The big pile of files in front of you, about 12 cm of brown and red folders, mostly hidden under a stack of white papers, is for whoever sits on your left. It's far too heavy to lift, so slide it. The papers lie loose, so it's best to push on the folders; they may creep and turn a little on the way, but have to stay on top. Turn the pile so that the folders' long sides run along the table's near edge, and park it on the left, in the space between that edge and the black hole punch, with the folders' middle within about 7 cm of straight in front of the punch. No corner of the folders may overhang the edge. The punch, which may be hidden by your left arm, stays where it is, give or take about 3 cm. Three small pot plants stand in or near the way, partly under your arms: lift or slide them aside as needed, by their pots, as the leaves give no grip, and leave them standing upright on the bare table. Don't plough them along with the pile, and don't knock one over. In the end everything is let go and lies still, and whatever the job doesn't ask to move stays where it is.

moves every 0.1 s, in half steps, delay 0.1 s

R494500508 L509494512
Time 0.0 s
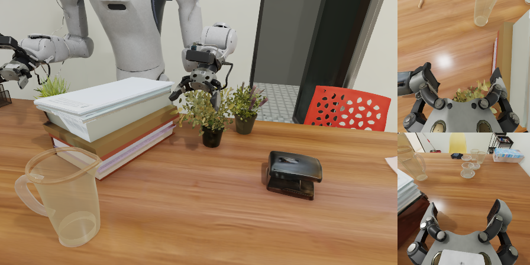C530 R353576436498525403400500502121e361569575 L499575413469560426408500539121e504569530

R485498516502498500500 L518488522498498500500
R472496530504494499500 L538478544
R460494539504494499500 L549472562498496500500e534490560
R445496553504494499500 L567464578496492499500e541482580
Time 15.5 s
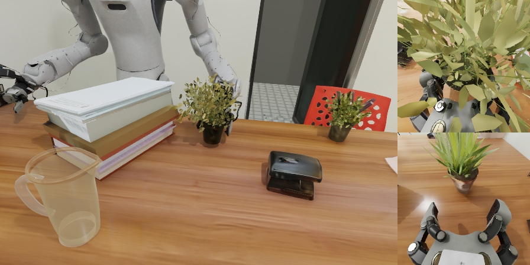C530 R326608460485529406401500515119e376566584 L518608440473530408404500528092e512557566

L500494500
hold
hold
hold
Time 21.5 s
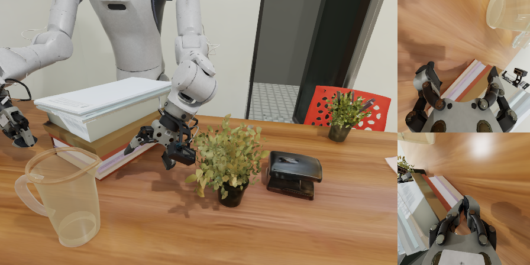C530 R388607408565569467431572513000e367555503 L469606387451584475427445459111e498549482

R546504484512496491500 L437526495540458502500
R549502483510496491500 L431528495534464504500
R540500486506496492500 L441522496523476502500
R531498490507496494500 L452514498513484503500
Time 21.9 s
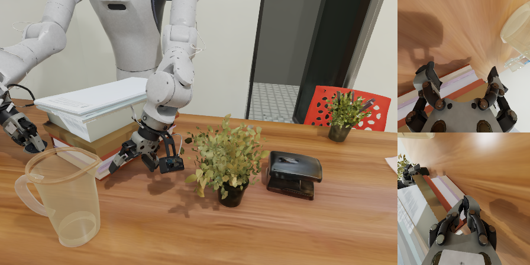C530 R397609405570566474436575517000e366546494 L458613387457589486444461427111e489541474

R515498494 L472504497505492503500
R503494497 L486500501
L496498499
L496498499
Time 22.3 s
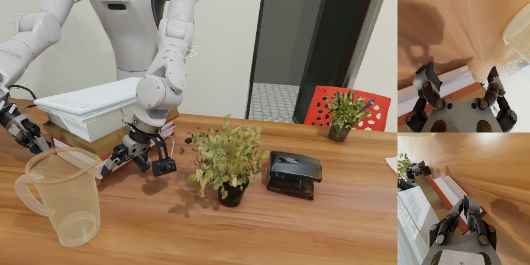C530 R400608404572565477437576518000e365539490 L454614386457589487449464422111e486537472

L496498499
L496498499
L496498499
hold
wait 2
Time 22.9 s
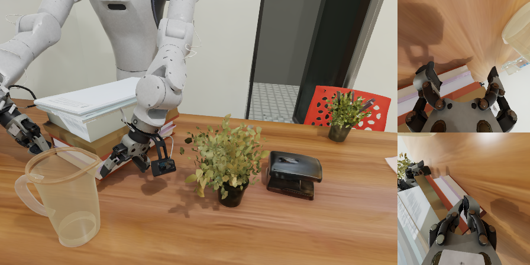C530 R400608404572566477437576518000e365539490 L453614386456589487449463422111e486537472

hold
R500500502 L497500503500500500460
R501500504 L493500504500500500460
R503500505 L491502506500500500460
R508500506 L494500508500500500460
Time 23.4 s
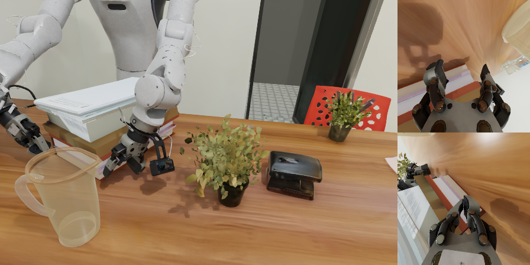C530 R400608405572566477437575519000e365541491 L452614386456589487449463422079e485538472

R508498506 L494500508501500498460
R508498506 L493502506501500498460
R507498504 L491500506500502500464
R507498504 L495500505500500500477
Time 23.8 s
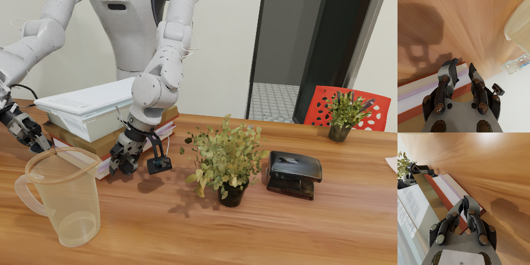C530 R400608406572566477437575519000e367544493 L450613388456589487449463422014e484540474

R505498505 L495502505500500498494
R505498505 L493502506
R508500506 L493500506
R508498506 L495500505
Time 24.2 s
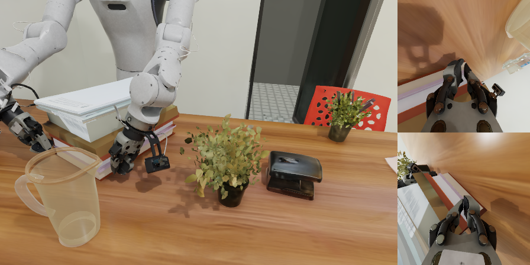C530 R400608407572566477437575519000e367546494 L449613389456589487449463422000e484541475

R506498507 L493500506
R504498507e493514512 L492500508e483504506
R502500508498498500500e491514513 L490500509e482500502
R492506510 L487498505503502503500
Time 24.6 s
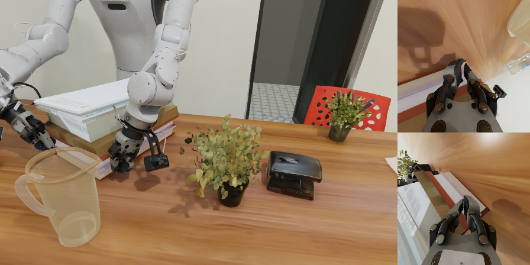C530 R402607408572565477437576518000e367549496 L449614389458590487448464422000e482543476

R497504511 L485498508503504503500
R497502513 L484498508502504501500
R498502517500498500500 L480498509502506501500
R499504519500496500500 L478498512503506503500
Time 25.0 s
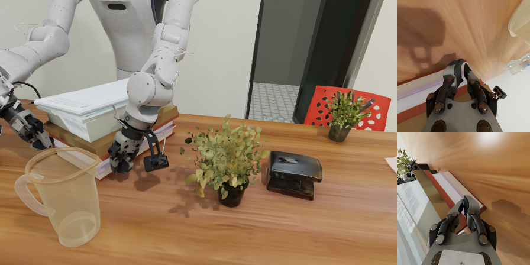C530 R400607409571566476436575517000e367550498 L449614390458590487448465423000e481542476

R499506521 L476498512503506503500
R499508521500496502500e484516517 L474496513503506503500
R502510522e480516519 L473496515503506503500
R500512525503494503500 L471496516503506503500
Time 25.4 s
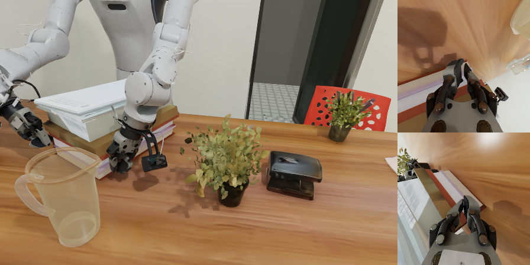C530 R399606410571565475436575515000e365553501 L448614390459590489445466424000e481542476

R500512525 L471496516503506503500
R500510525502496500500 L470496514505506505500
R502510524 L470496514505506505500e483490496
R502512524502496501500 L470494514503506505500e482494501
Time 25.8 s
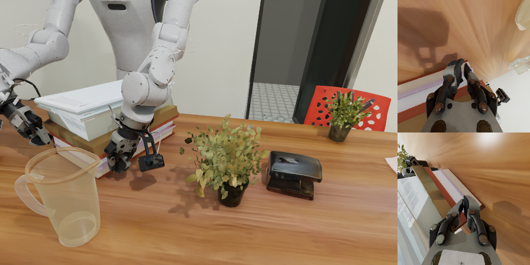C530 R398606412571566475435575513000e363555503 L446615392460591491443467425000e480542476

R503512526e480512518 L469492514503506505500
R503512526e474512519 L470492514503506505500
R501512527500494502500 L470492514503506505500
R502512524 L470492512503506503500
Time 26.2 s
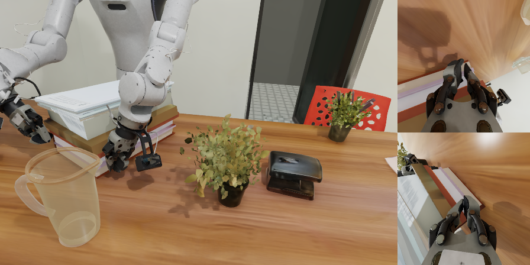C530 R397606414571566475435575512000e360557506 L445615393460591493441468426000e478541476

R502512524 L470492512503506503500
R503512526502496501500 L470492512503506505500
R503512526e478508518 L470492514503508505500
R505506521e473504515 L467492515503508505500
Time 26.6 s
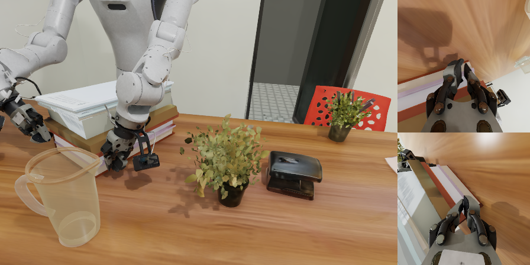C530 R395607417570567475434574511000e358559509 L444615394461592494439469427000e478540475

R505506521500494502500 L467492517503506505500
R507504521500494502500 L465490517503506505500
R507502521 L463490518503508505500
R507502519500496500500e479502514 L463490518504508507500
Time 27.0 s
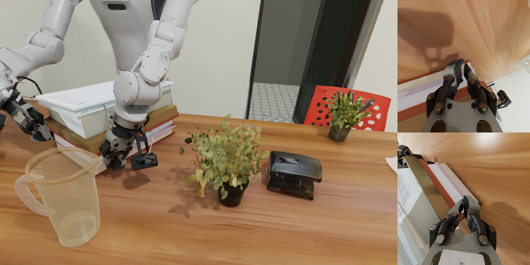C530 R394608420570568476433573510000e354559511 L443615395462592495437470428000e477540475

R509500518e474500513 L463490518504506507500
R507502521500494500500 L461490518506506507500
R509500518500494498500 L461490518506508507500
R509500518 L461490518504508507500
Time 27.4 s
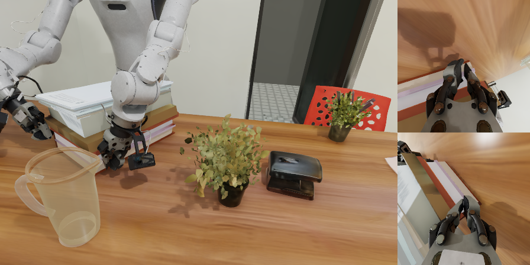C530 R394608422569568476432573509000e351560514 L441615396462593497435471429000e477540475

R509500518500496500500 L461490518503508505500
R509500520e475498515 L462490520503508505500
R509500520500496498500e470496514 L462488520506506507500
R507500521498494500500 L462488520506506507500
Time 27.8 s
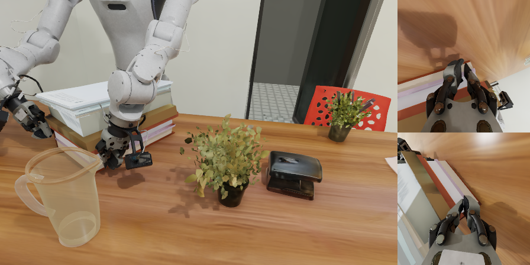C530 R393608424569568475432573509000e348560516 L440615397463593498433472431000e476540475

R509500518498494500500 L461488518504508507500
R509500518 L461488518504508507500
R511500520 L461488518504508507500
R511500520e480496509 L461488518506506507500
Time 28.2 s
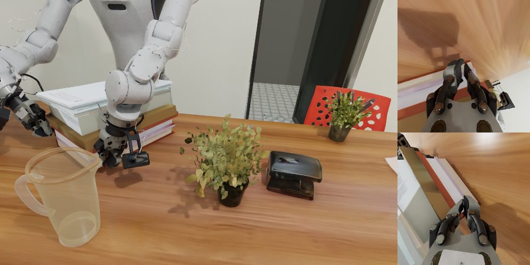C530 R392608426569568476431572506000e345560518 L439616399464593500431473432000e476540476

R511498520500494498500e475494508 L461488518506506507500
R510500522500492500500 L461488518504508507500
R511500520500494500500 L463488518503508505500
R513498519 L463488518503506505500
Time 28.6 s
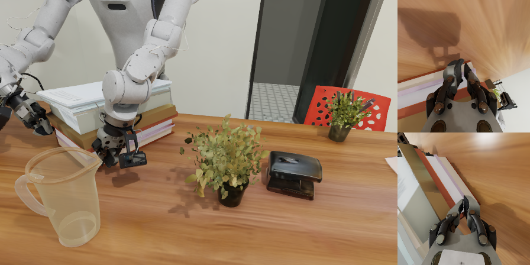C530 R391608429569568476431572505000e341559520 L437616400464593502430474434000e475540475

R513498519 L464488520504506507500
R513498519e482496511 L464488520504506507500
R514498521e480494511 L464488520506508507500
R512498522 L462488520506508507500
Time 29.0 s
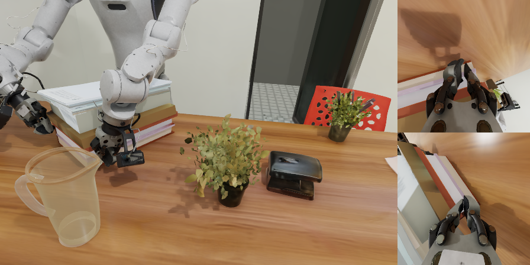C530 R391608430569568476431572505000e339559522 L436616401465594502428475435000e474540476

R513498519501498498500 L463486518504506507500
R513498519501500498500 L463486518504506507500
R514498521 L464486520504506507500
R514498521501500498500 L464486520503508505500
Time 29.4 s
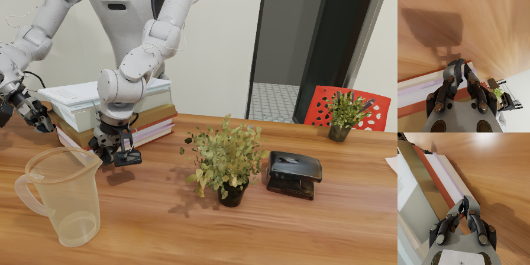C530 R390608433568569475430571506000e337559525 L435616403465594504426476437000e474540476

R514498521 L463486518504508507500
R516496521503500497500e486496512 L463486518504506507500
R516496521e485494512 L463486518504506507500
R514496521502498500500 L462486520504506507500
